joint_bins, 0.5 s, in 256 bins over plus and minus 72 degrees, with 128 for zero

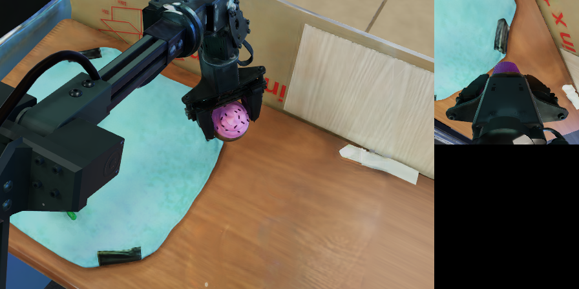R joints 4 28 -9 -10 73 -50, 388 1 72, -4 -14 -99, 83 -55 4, 50. Camera 44 -192 608, 47 29 -83, 52 -85 0

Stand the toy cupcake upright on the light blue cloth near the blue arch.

154 153 99 102 172 146 197
